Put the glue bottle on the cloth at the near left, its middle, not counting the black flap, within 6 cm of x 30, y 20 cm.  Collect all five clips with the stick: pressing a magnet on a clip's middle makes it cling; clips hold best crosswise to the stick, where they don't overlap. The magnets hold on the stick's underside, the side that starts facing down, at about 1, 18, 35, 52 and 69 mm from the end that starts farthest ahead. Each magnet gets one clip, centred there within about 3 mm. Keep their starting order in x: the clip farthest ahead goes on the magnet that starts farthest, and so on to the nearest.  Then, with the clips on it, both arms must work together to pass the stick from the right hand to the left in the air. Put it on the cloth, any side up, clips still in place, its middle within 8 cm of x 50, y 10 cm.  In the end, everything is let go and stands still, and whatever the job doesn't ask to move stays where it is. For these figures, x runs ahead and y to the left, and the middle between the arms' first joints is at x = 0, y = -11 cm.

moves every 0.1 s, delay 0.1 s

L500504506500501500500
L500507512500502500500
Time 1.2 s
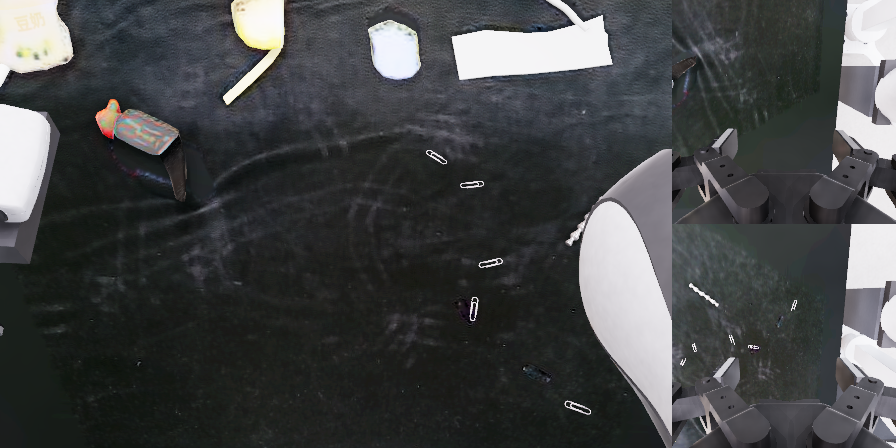C567 R560645298499600496496496400085e557556183 L436644301500600496496496400085e433556187

L501517527500504500500
L501526539500507500500
L502538555499509500500
L503546567498511500500
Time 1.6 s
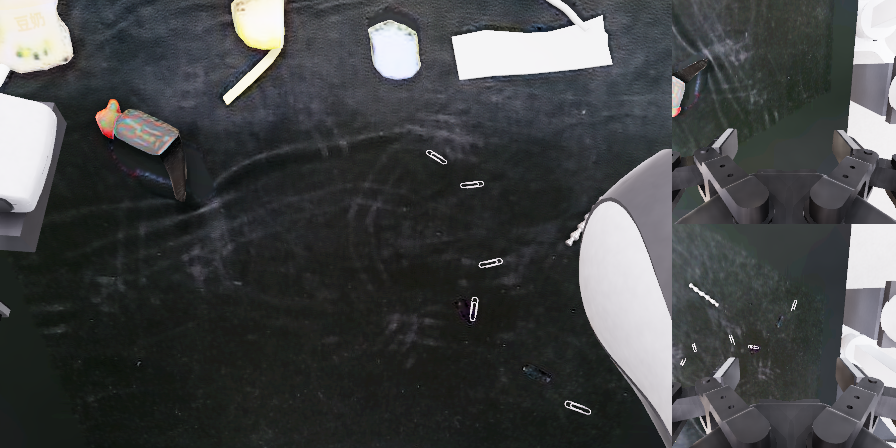C567 R560645298499600496496496400085e557556183 L437647307500600499492500400085e433555192

L503551575497512500500
L503554579496512500500
L502554581496512500500
L502554581497513501500
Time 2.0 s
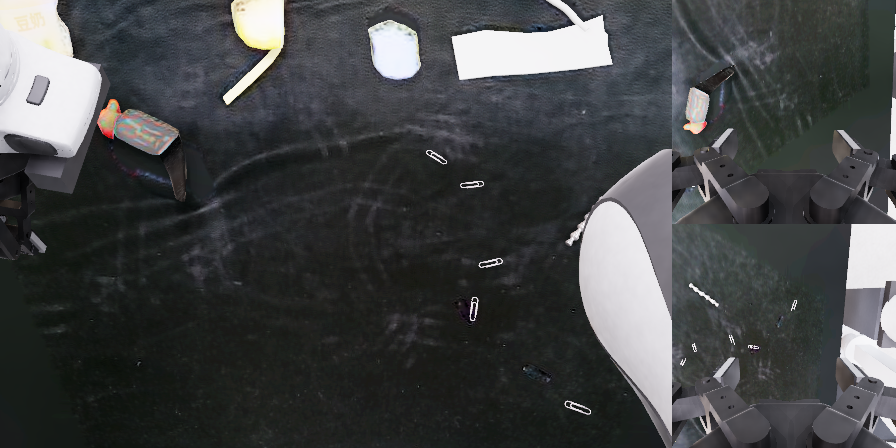C567 R560645298499600496496496400085e557556183 L438659326501600500481500402085e433549216

L501553581498513501500
L501552580499513501500
L501551578499512501500
L500550577500512501500
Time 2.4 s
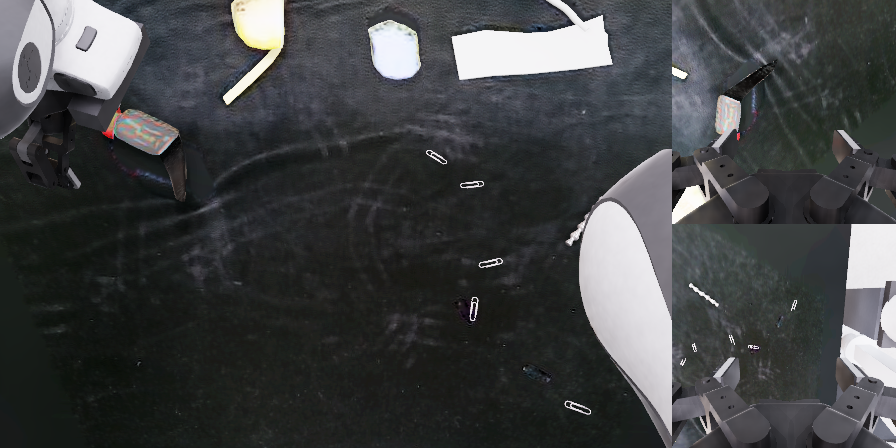C567 R560645298499600496496496400085e557556183 L440673348501600500469500405085e434552244

L500550569500511501500
L500550562500510501500
L500546547500508501500
L500542536500506501500
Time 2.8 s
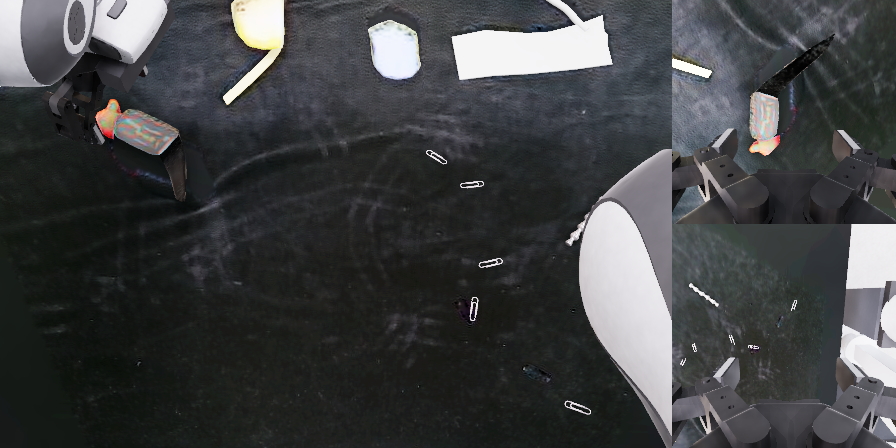C567 R560645298499600496496496400085e557556183 L441686366501600500459500409085e435561264

L499532523500504501500
L499524514
L499514509
L499507506
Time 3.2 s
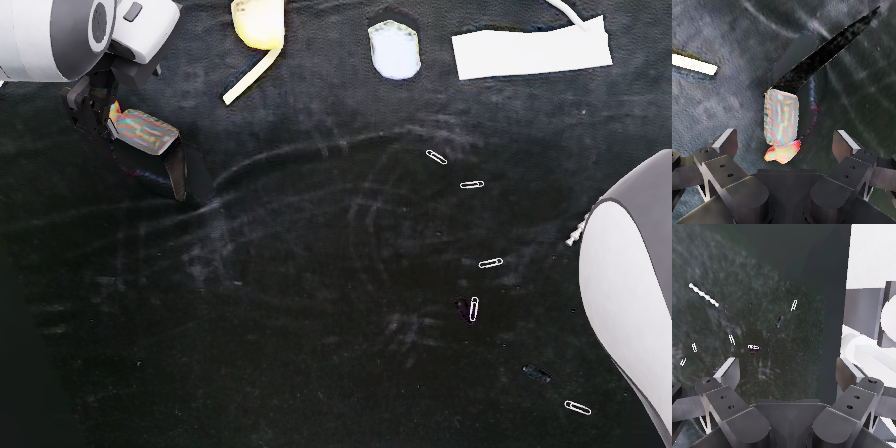C567 R560645298499600496496496400085e557556183 L441695372501600499456500410085e436567273

L499504505
L499504504
L499504503
L499505503
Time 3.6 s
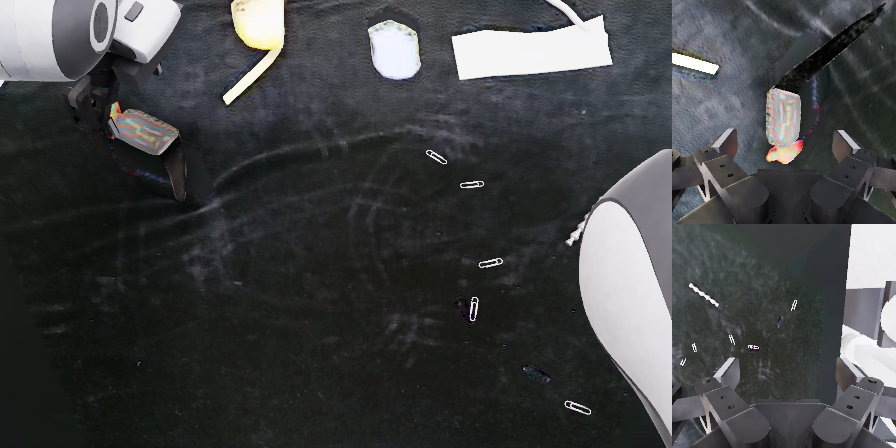C567 R560645298499600496496496400085e557556183 L442695372501600499456500410085e436568274

L499505503
L499504503
L499504502
L500502502
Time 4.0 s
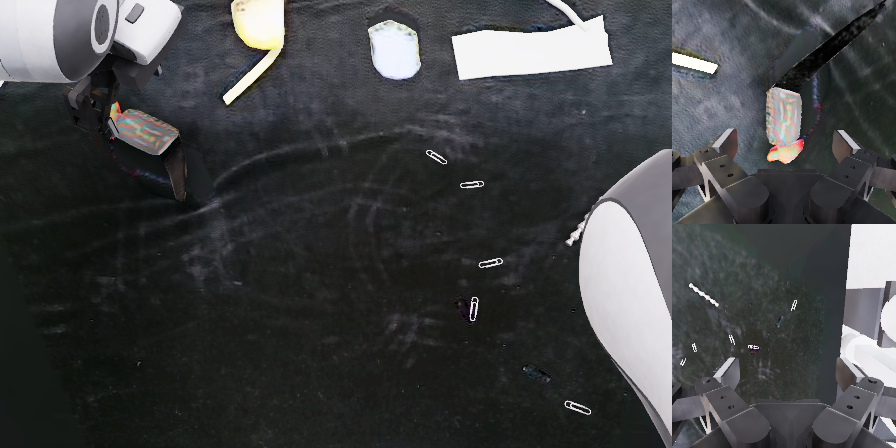C567 R560645298499600496496496400085e557556183 L441696373501600500455500411085e436568274

hold
hold
hold
hold
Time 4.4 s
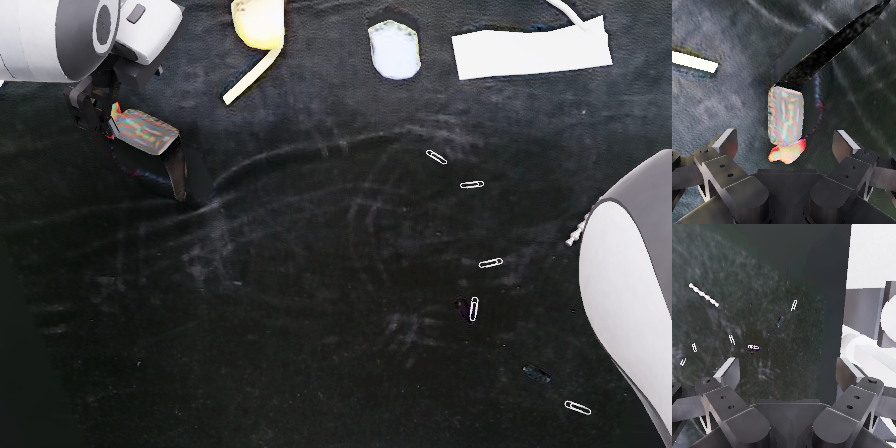C567 R560645298499600496496496400085e557556183 L441697373500600500455500411085e436569275

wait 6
L500503499
L499506499
L499514499500500500495
L498522500500501500495
L498531501500501500490
L497537501500501500495
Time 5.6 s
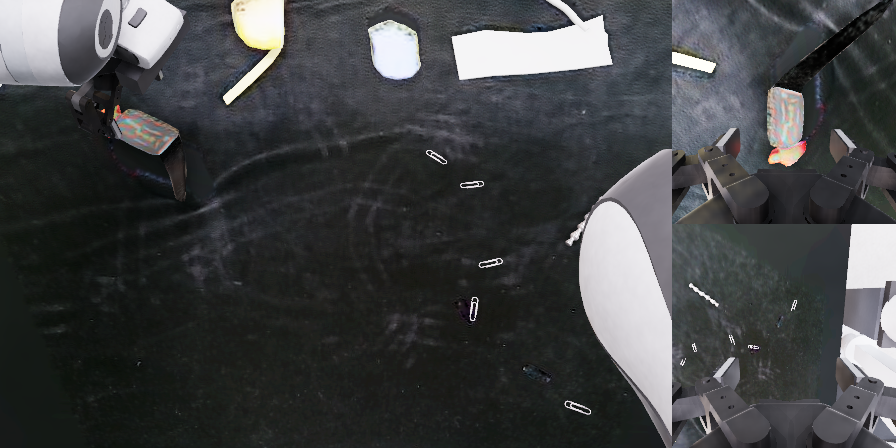C567 R560645298499600496496496400085e557556183 L441699373500600500455500411080e436570276

L497537501500501500493
L497535502
L497527503
L497521504
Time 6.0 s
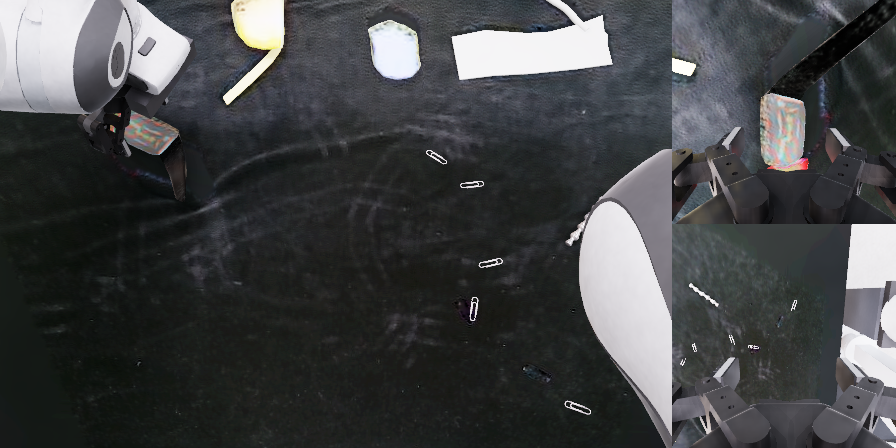C567 R560645298499600496496496400085e557556183 L441711372500600499454499411073e436575281

L497514505
L497509505
L497505505
L497503505
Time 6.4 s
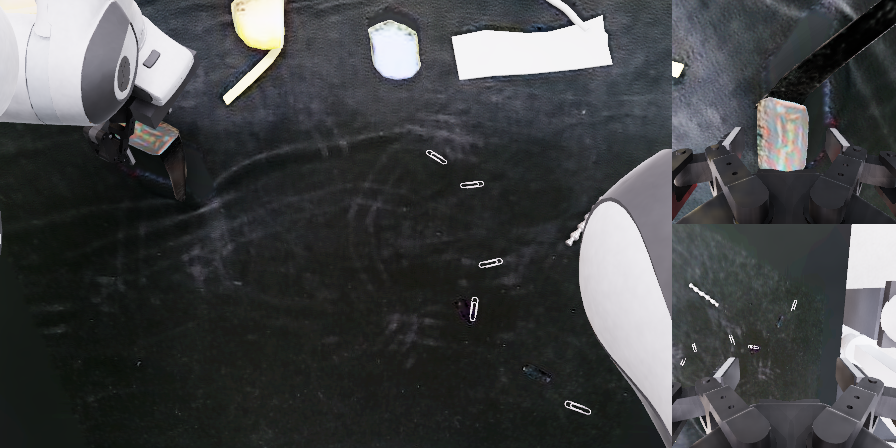C567 R560645298499600496496496400085e557556183 L441714372500600499454499411073e436577283

L497502504
L497502504
L497503503
L497503502
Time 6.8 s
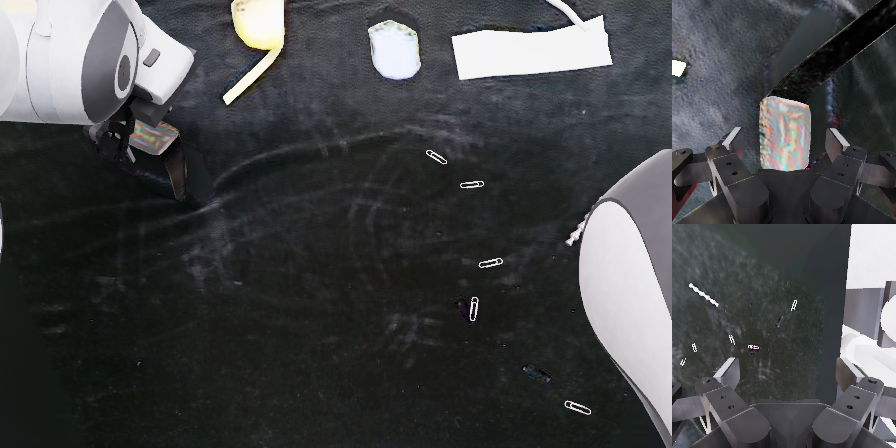C567 R560645298499600496496496400085e557556183 L441714373500600499454499411073e436577283

L498502501
hold
hold
hold
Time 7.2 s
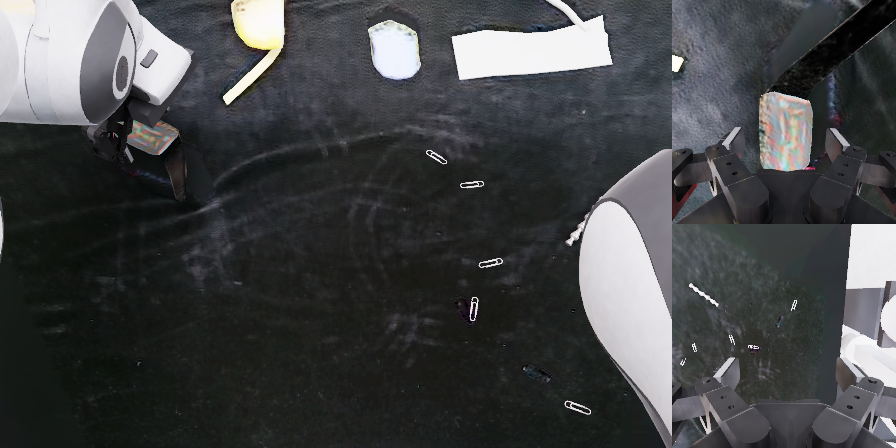C567 R560645298499600496496496400085e557556183 L440715374500600500454500411073e436578284

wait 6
L501499499500500500460
L501499499500500500460
L501499499500500500460
L501499499500500500460
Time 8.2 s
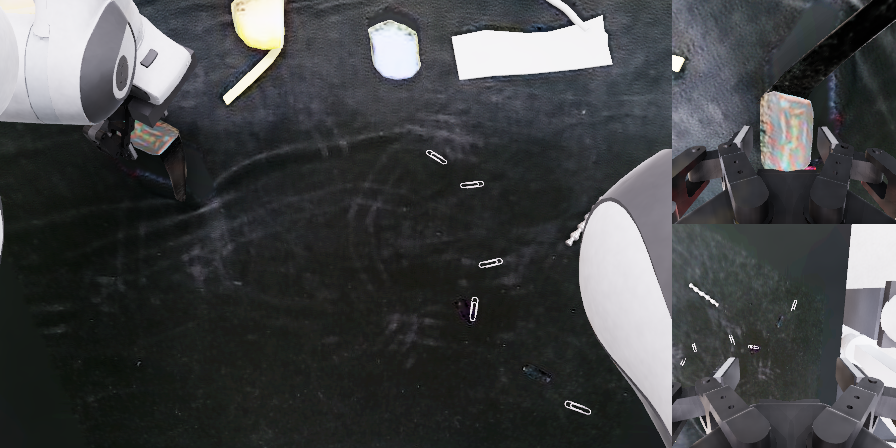C567 R560645298499600496496496400085e557556183 L440715374500600500454500411052e436578284

L500499499500500500460
L500499499500500500460
L500499499500500500460
L500499499500500500460
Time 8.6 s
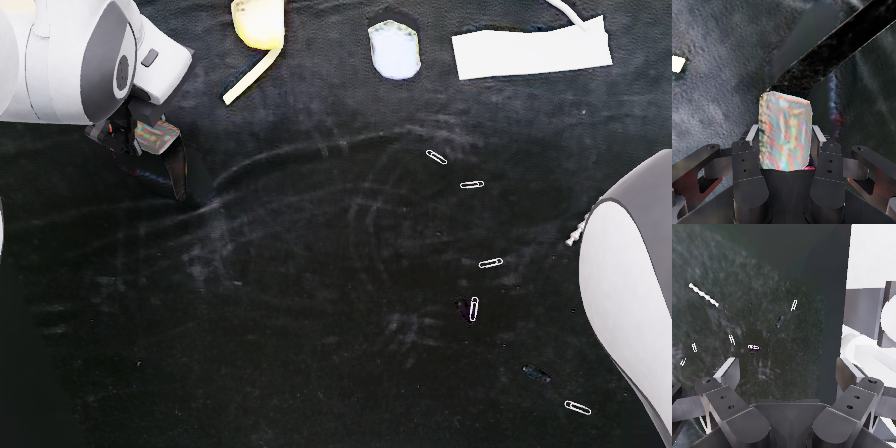C567 R560645298499600496496496400085e557556183 L440715374500600500454500411043e436578283

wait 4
L500495499
L500490499
L500479497
L499469495
L498461484
L496458472
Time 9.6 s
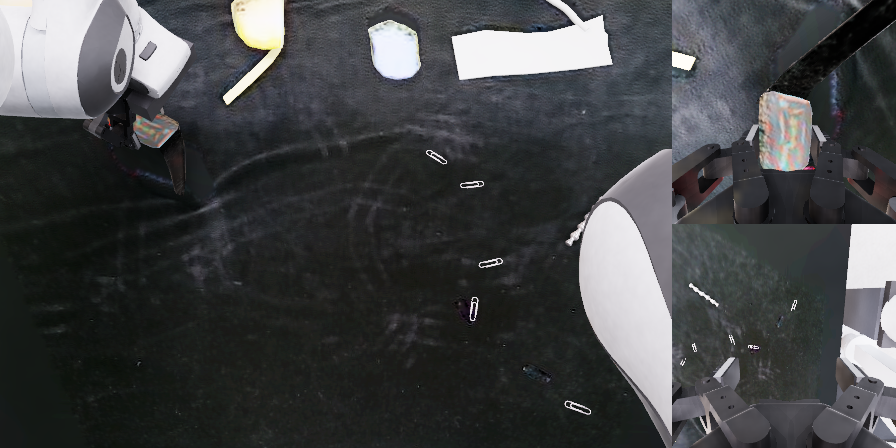C567 R560645298499600496496496400085e557556183 L440711375500600501454501411043e436576282

L493464452
L489471437
L486482421
L484489412
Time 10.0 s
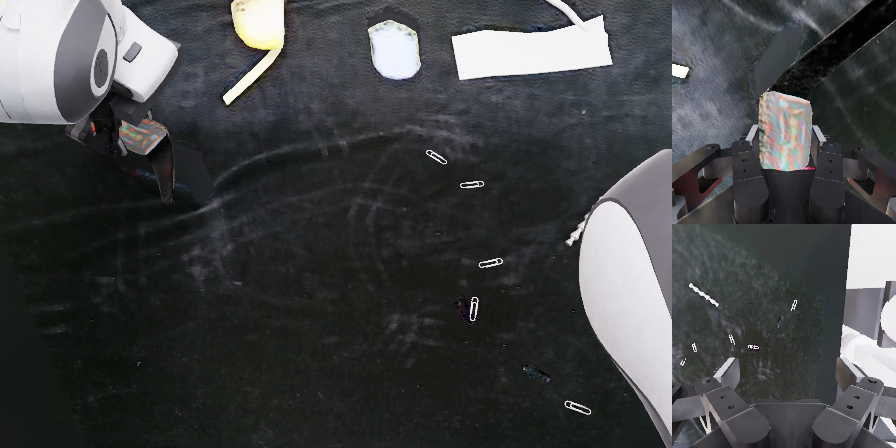C567 R560645298499600496496496400085e557556183 L439702365500600500454500411043e435567273

L483493407
L484494405
L484493406
L484492408
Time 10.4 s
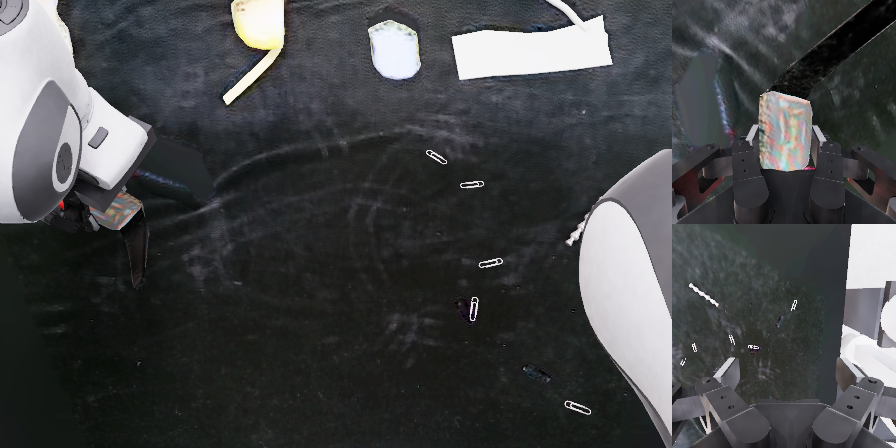C567 R560645298499600496496496400085e557556183 L434703340500600498454499411043e433558259

L484491410
L483492412
L484496421
L486500429
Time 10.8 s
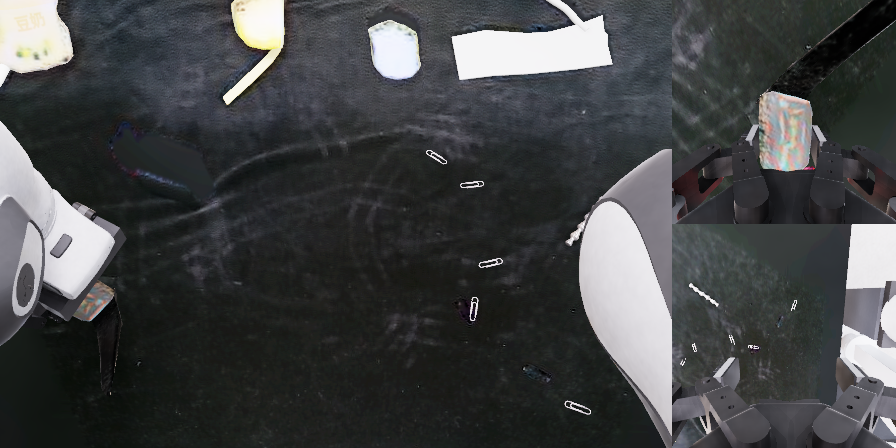C567 R560645298499600496496496400085e557556183 L429703314500600498453498412043e432552244

L489508447
L491515461
L493520478
L494524490
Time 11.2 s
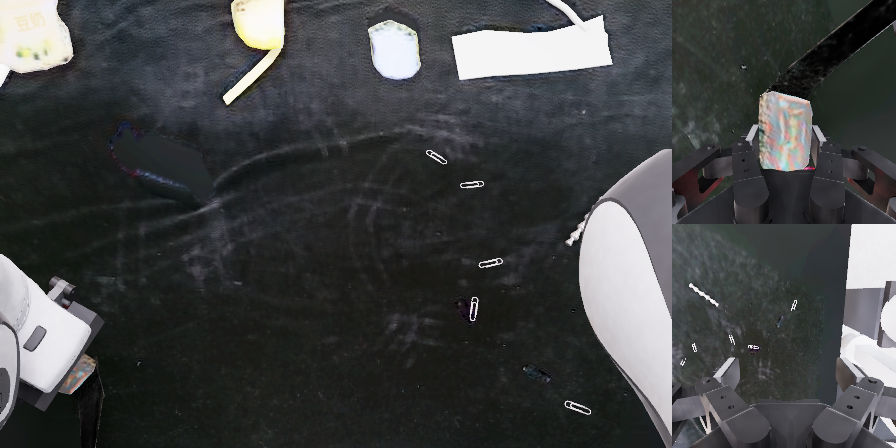C567 R560645298499600496496496400085e557556183 L426706298500600499453499412043e431550236

L495524498
L495525501
L495522502
L495518503
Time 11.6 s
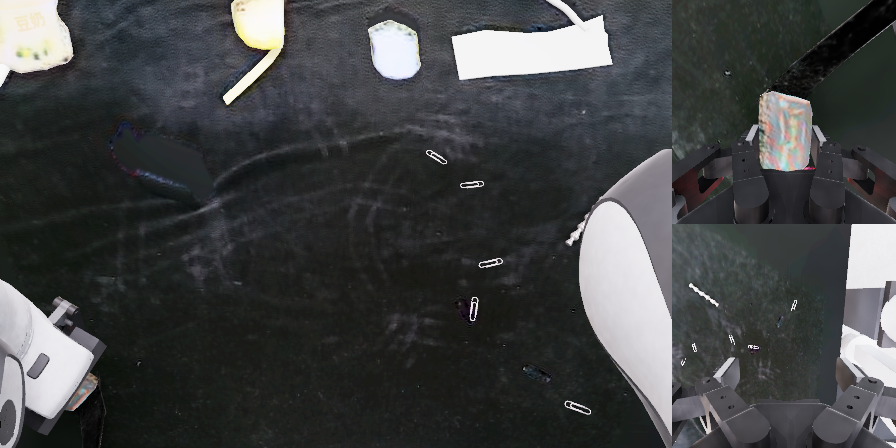C567 R560645298499600496496496400085e557556183 L426711295500600501452501412043e431551241

L495512505
L496508506
L496506506
L496505506
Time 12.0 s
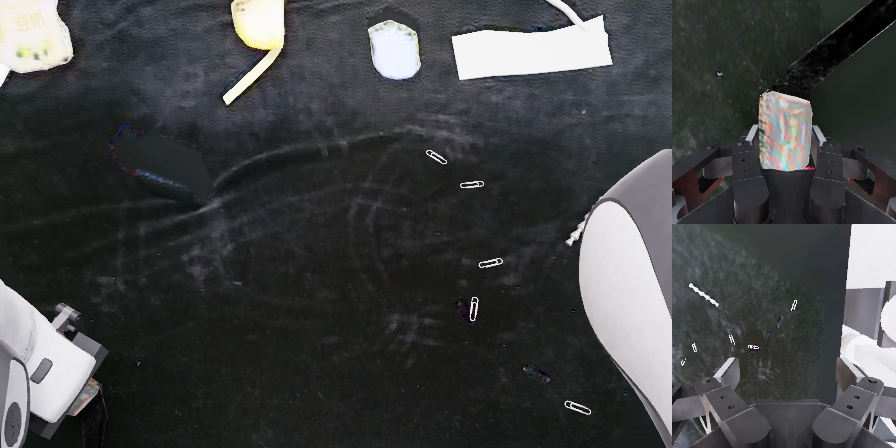C567 R560645298499600496496496400085e557556183 L426713295500600500452500412043e431552245

L496506506499498500529
L497506505499498500529
L498505503499499500529
L498504501499499500524
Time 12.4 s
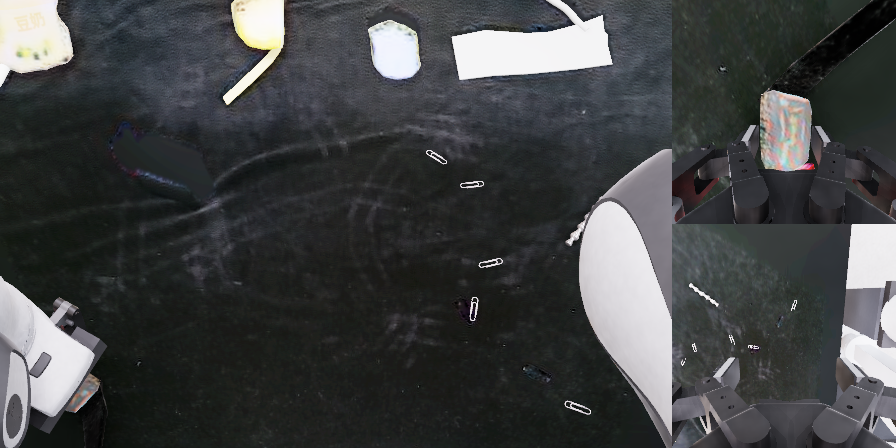C567 R560645298499600496496496400085e557556183 L425714296500600500453500412054e431553247

L499502500500500500512
hold
hold
L501498499
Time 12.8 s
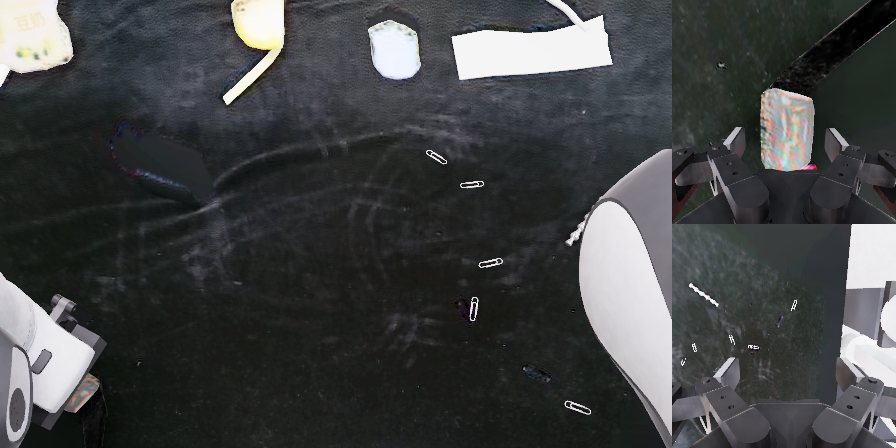C567 R560645298499600496496496400085e557556183 L425715296500600499454499411072e431554249

L501498499
L501498499
L500498499
L500498499
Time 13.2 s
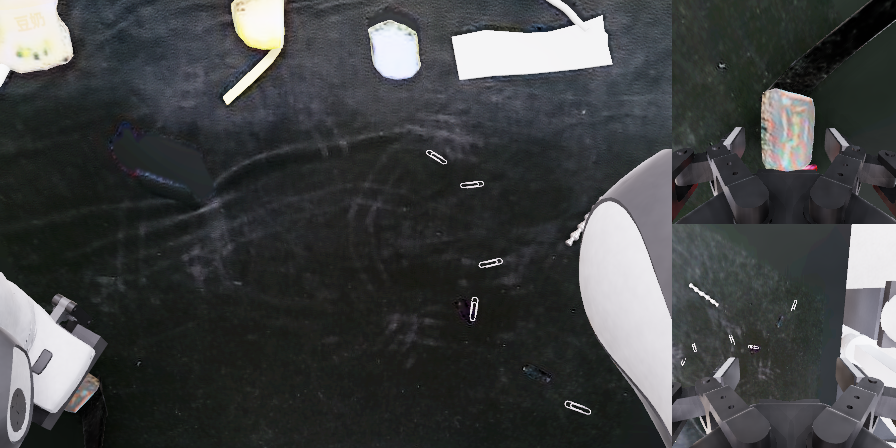C567 R560645298499600496496496400085e557556183 L425715296500600499454500411072e431554249

L500498499
L500498499
L500498499
L500498499
L500498499
L500498499
L500498499
L500498499
L500498499
L500498500
L500498500
L500498500
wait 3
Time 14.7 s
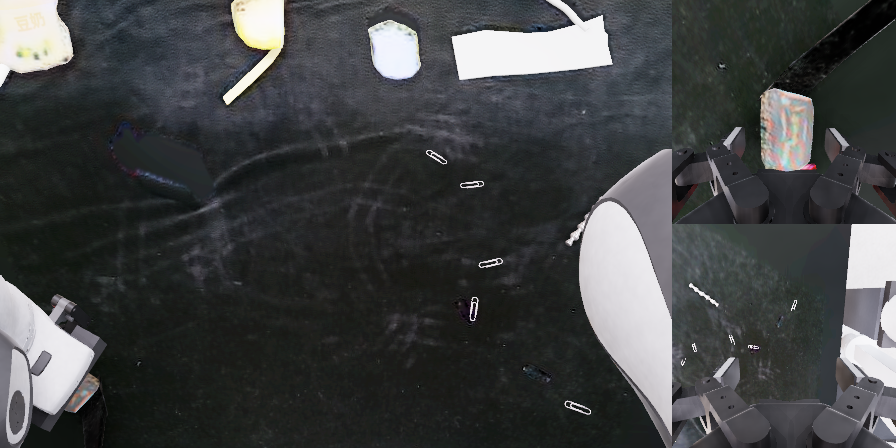C567 R560645298499600496496496400085e557556183 L425714296500600500454500411072e431553248

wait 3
R501505504500498500500 L500494500
R502511508500495500500 L500487500
R505524518500489500500 L500470500
R508538526500484500500 L501455499
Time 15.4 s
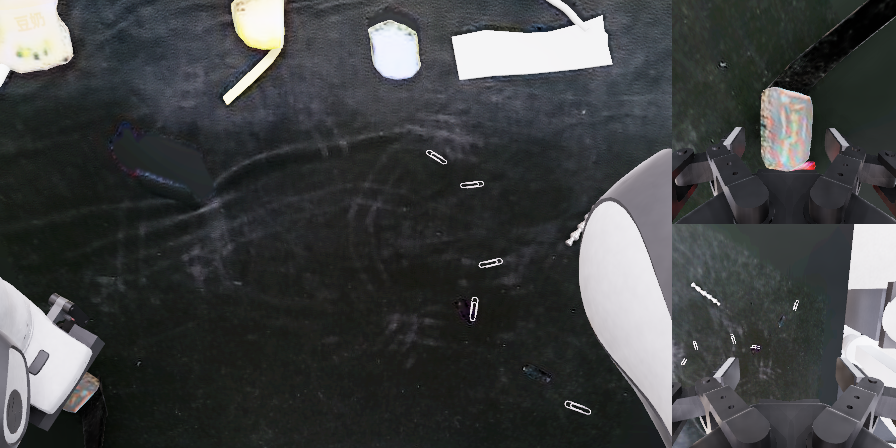C567 R560645299499600497498497400085e558556184 L424713296500600500454500411072e431552245

R511555536499479500500 L502443499
R513567543498475499500 L502436499
R514574548498472498500 L501445497
R514577551497471498500 L499457496
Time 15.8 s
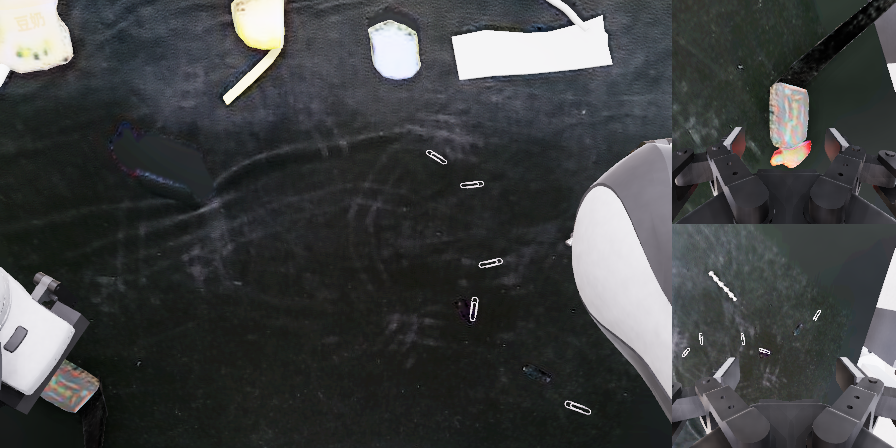C567 R563657309498600501518501402085e559552196 L425699297502600499453500412072e431549226

R514576552497470498500 L497475495
R515573555498470498500 L496490495500498503500
R515572557498470498500 L495499496499498503500
R514572557498471498500 L495502497498498503500
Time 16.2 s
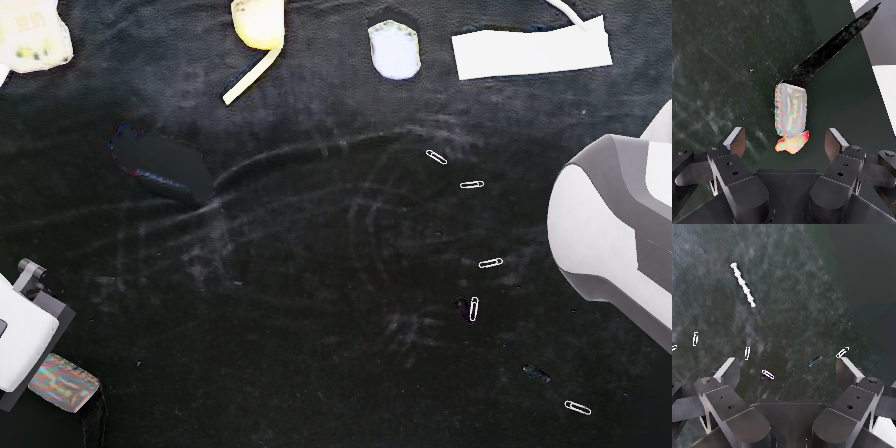C567 R568677322499600501546501411085e560549223 L426690297503600501453503412072e432550210

R511569552499474499500 L494502498498499503500
R508566548499476500500 L494501499498499503500
R506558539499482500500 L495501500498499502500
R505551531499486500500 L496501501
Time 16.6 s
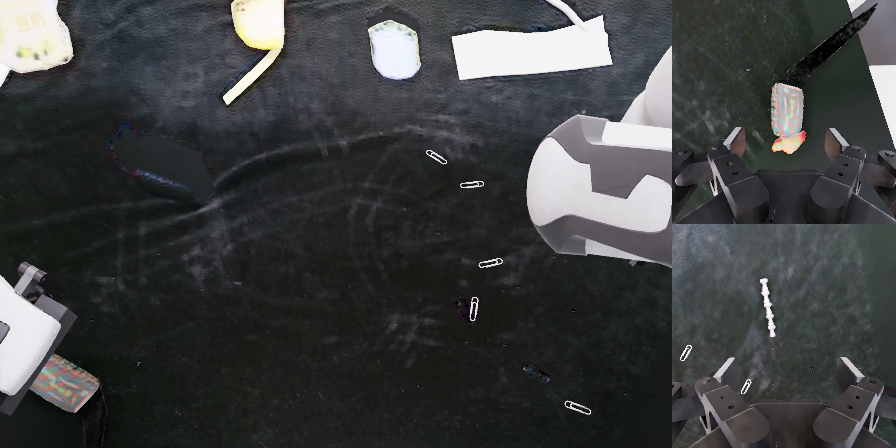C567 R572696334501600500568500427085e560555248 L426690296501600501454501411072e432550209

R502540522499492501500 L497501502
R500532515500496501500 L497501502
R499523510 L498501502
R498517507 L499501502
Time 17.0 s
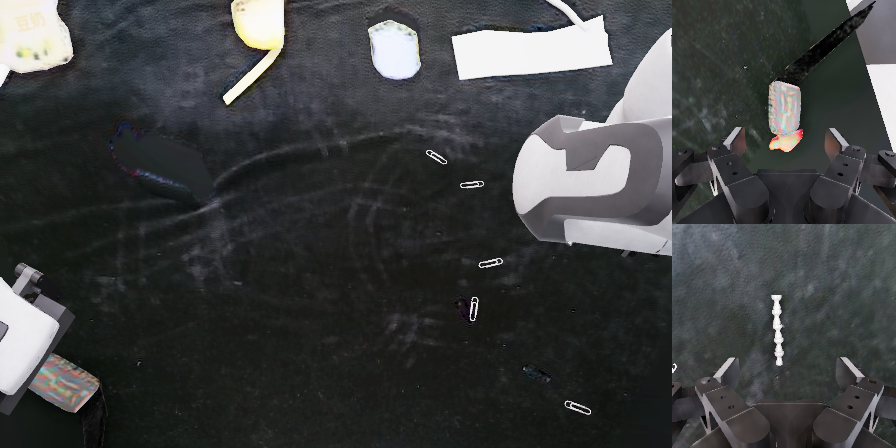C567 R573707339502600500574498433085e559561260 L425690296500600500454500411072e432550209

R498511506 L500501502
R498508505 L500502501
R498507505 L500502501
R498507505 L500502500
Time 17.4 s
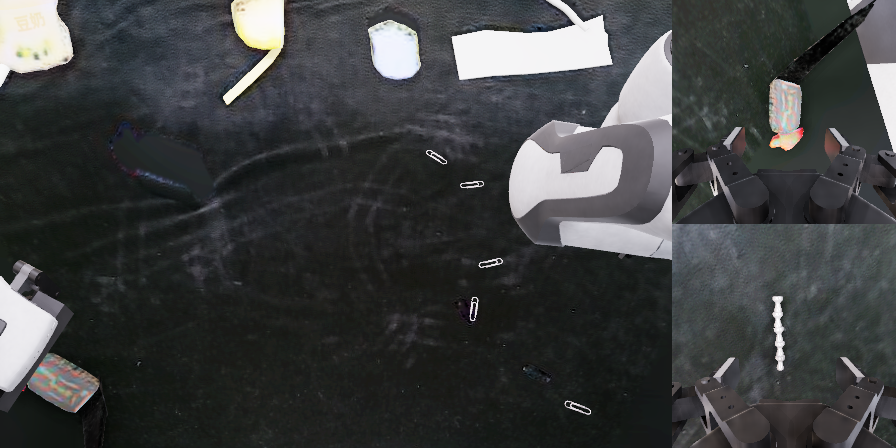C567 R573709340502600500574498433085e559562262 L425690296500600500454500411072e432550210

R498507505 L500502501
R498507505
R499507504
R500506503
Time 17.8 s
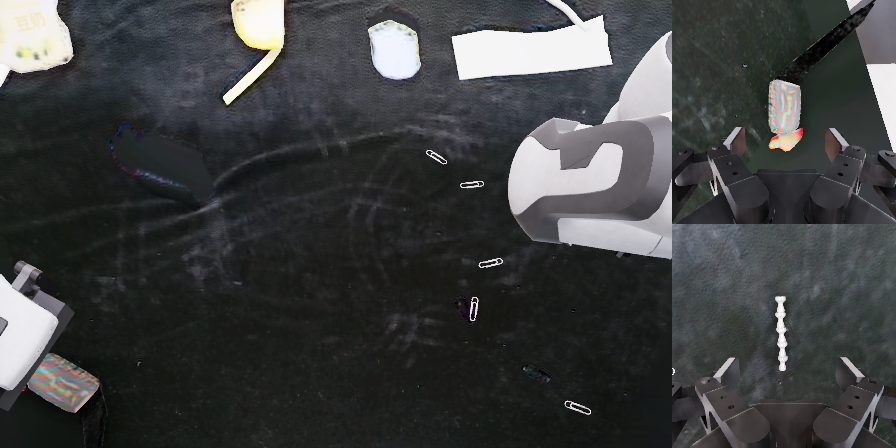C567 R573709340501600500574499433085e559562262 L425691296500600499454499411072e432549211

R500504502
hold
hold
R500498500
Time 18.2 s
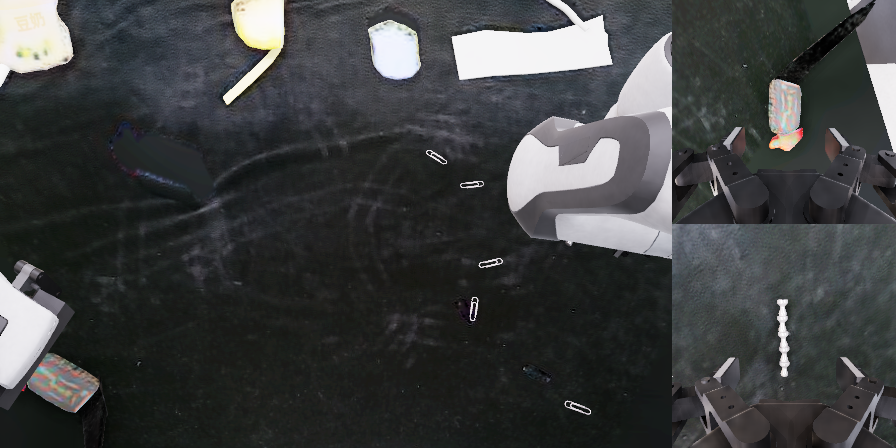C567 R573711341501600500575499433085e560564264 L425691296500600499454499411072e432549211

R500498499
R500498499
R500498499
R500498499
R500498499
R500498499
R500498499
R500499499500499500490
R500500499500499500490
R499502500500498500472
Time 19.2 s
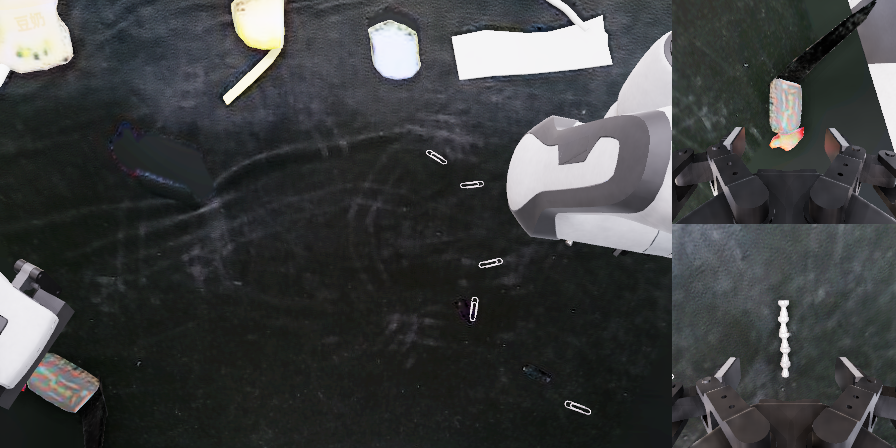C567 R573711341501600500575499434075e560564264 L425690296500600499454499411072e432549211

R499504501500498500480
R499506501500498500469
R499508502500498500483
R499510502500498500479
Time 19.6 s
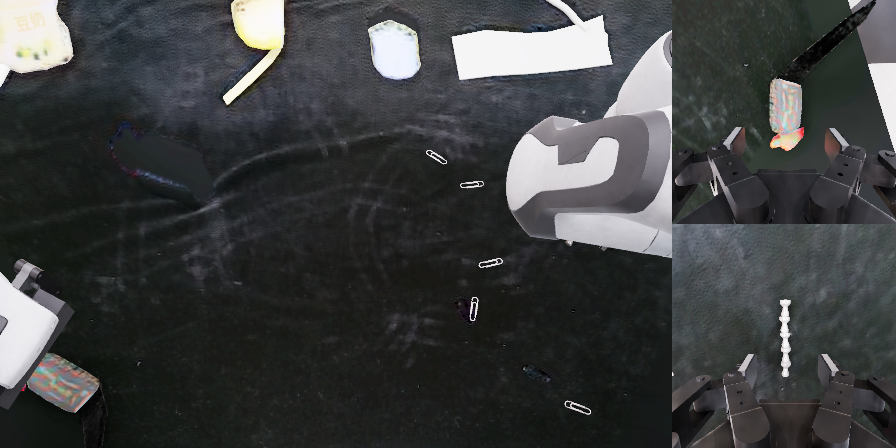C567 R573711341501600500576500435049e560564264 L425690296500600499454499411072e432549211

R499512501500499500492
R500513501499499500490
R500513501
R500511502
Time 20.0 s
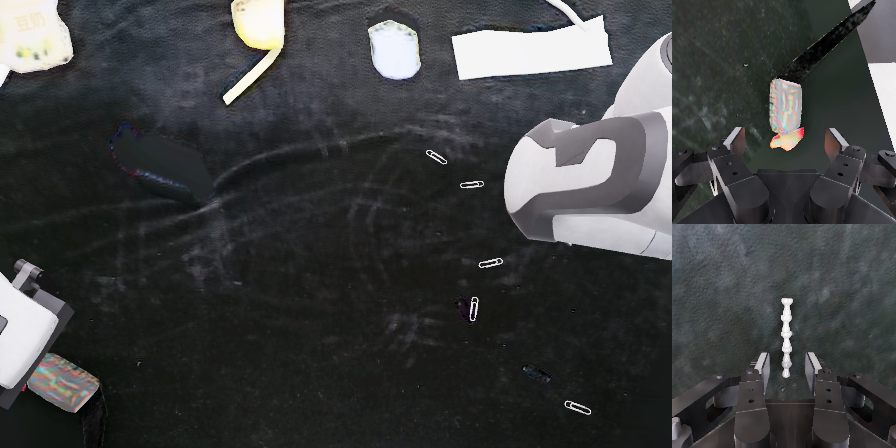C567 R572712341501600500577499436032e560564265 L425690296500600499454499411072e432549211

R500509503
R500507504
R501506504
R501506504
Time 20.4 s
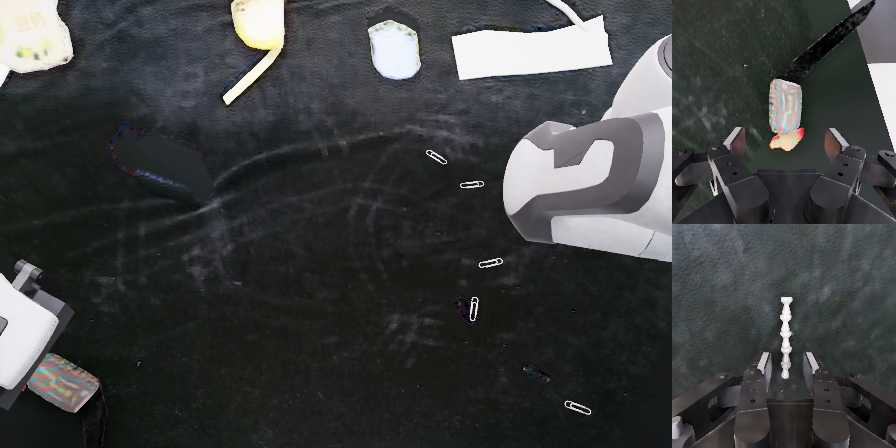C567 R572713341501600499577499436030e560565266 L425691296500600499454499411072e432549211

R501505502
R500503501
hold
hold
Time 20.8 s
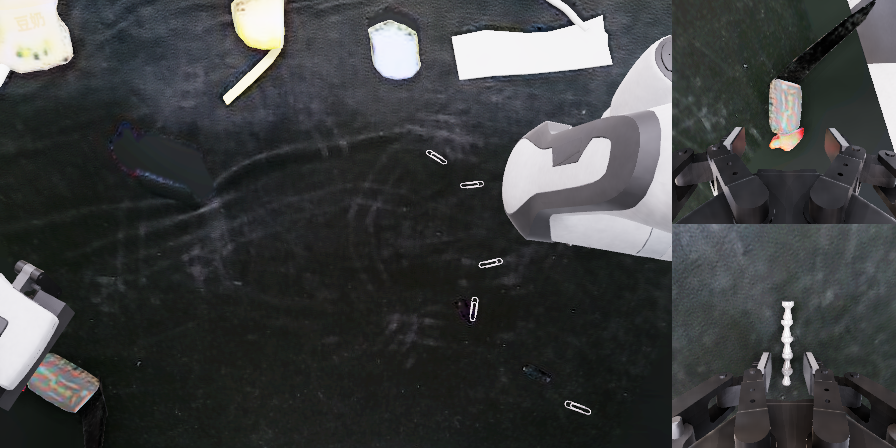C567 R573715342501600499577499436030e560566267 L425691296500600499454499411072e432549211

R500498500
R500498500
R500498499
R500498499
R500498499
R500498499
R500498499
R500498499
R500498499500500500470
R500498499500500500470
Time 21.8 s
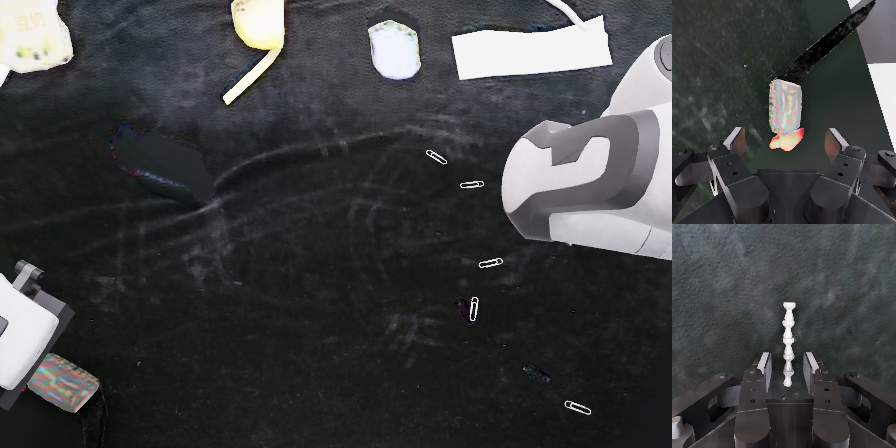C567 R573715342501600499577499436029e560566267 L425691296500600499454499411072e432549211

R500498499500500500473
R500498499500500500487
R500499498500500500490
R500499498500500500490
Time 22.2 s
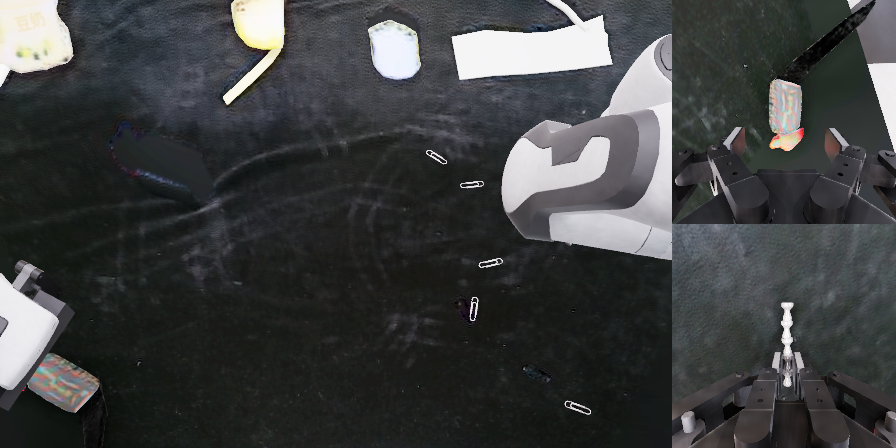C567 R573714342501600500577499436010e560566267 L425691296500600499454500411072e432549211

R500499498500500500490
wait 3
R500499498
R500496498
R500493498
R499485498
R499478497
R492472498
R485469500
